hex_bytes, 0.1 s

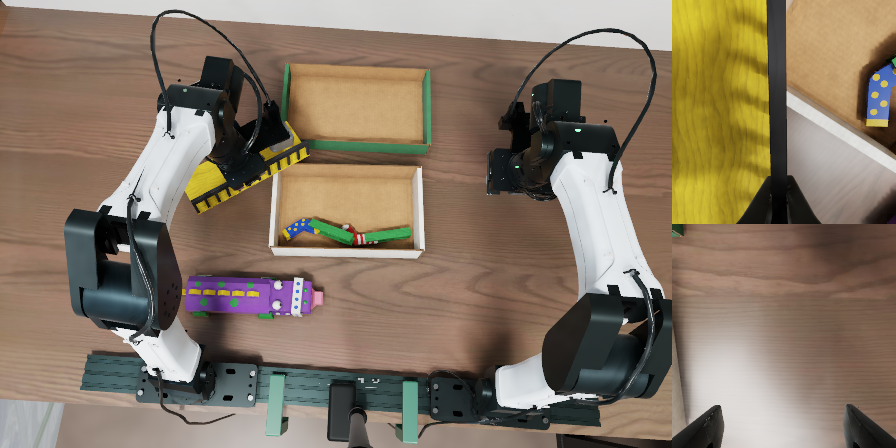R 297 772 332, 0 97 24, 100 0 -4, 56. L -139 803 358, 19 98 7, 53 -5 -84, 6. Camera 925, 1 95 31, 100 -1 0

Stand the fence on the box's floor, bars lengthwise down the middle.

80080080080080080061487E8738237E17FB882FFF
